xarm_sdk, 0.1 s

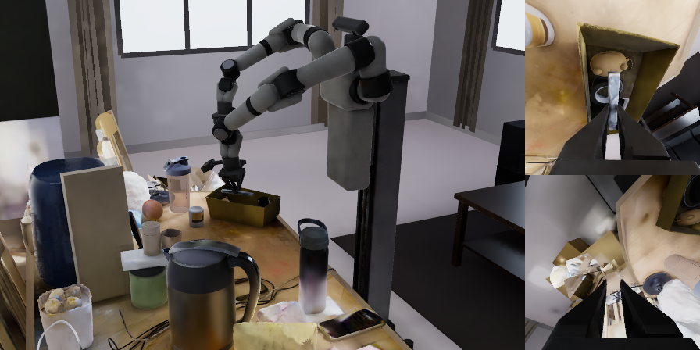R 306 -384 212, 0 1 -100, 66 75 1, 21. L 353 -100 103, -19 -10 -98, -62 -76 20, 13. Camera 913 1703 845, -32 -88 -34, -94 34 0
right.set_servo_cartesian([305.6, -383.9, 211.7, 179.4, -0.2, 138.8])
right.set_gripper_position(201)
left.set_servo_cartesian([353.2, -100.0, 102.7, 168.6, 4.5, -40.2])
left.set_gripper_position(123)

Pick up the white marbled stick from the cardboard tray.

right.set_servo_cartesian([305.4, -383.7, 211.6, 179.5, -0.3, 138.8])
right.set_gripper_position(199)
left.set_servo_cartesian([372.0, -67.9, 104.6, 169.4, 4.4, -42.0])
left.set_gripper_position(0)
